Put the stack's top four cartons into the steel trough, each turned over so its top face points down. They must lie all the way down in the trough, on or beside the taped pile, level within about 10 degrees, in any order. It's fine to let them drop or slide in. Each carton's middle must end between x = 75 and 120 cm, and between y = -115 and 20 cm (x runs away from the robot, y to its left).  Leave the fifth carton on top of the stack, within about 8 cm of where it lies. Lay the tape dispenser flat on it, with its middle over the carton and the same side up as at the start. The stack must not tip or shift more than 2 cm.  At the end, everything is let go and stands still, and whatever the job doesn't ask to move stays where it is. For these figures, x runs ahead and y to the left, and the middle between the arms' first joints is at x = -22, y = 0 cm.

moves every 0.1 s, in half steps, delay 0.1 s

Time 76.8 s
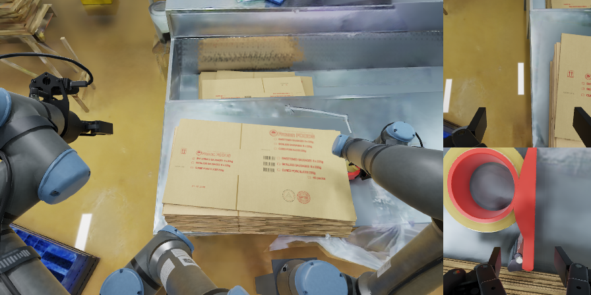C560 R648745357498600500513500401058 L418635338497588547600501505087

R498522500
R498516500
R498514500
R498514500
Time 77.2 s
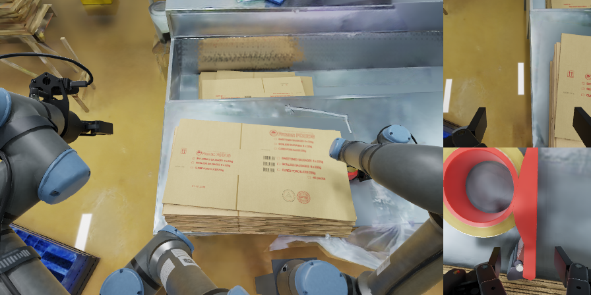C560 R648749357499600500513500401058 L418635338497588547600501505087

R498512500
R500512500
R500514500
R500518500
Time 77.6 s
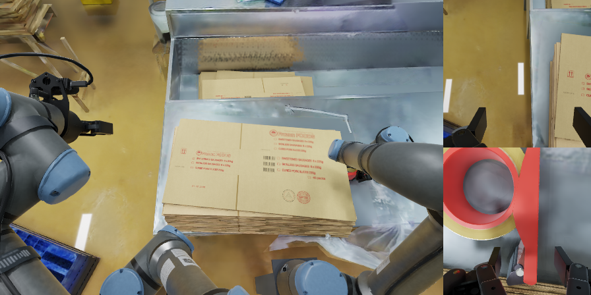C560 R648751357499600500513500401058 L418635338497588547600501505087

R498522498
R498524498
R500518498
R500516500
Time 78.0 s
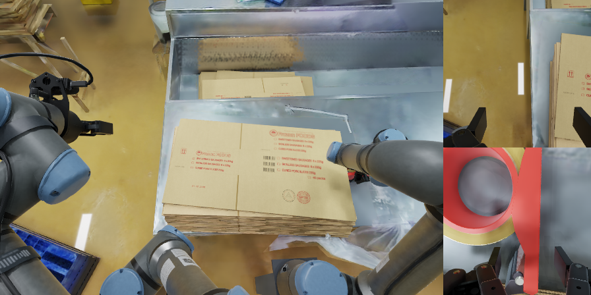C560 R648755357499600500513500401058 L418635338497588547600501505087

R500518500
R500518500
R506510499500500498488
R510502500500500498488
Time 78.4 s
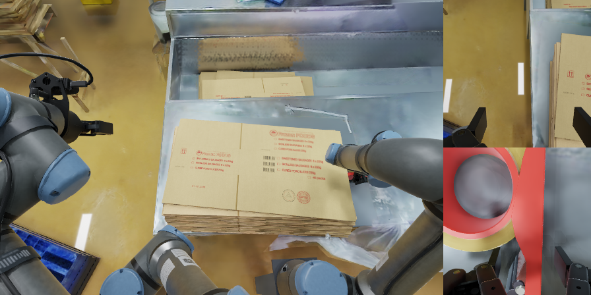C560 R648757357499600500513500401058 L418635338497588547600501505087

R512500499500500498488
R511500502500500500491
R508500500500500500492
R504500501500500500460
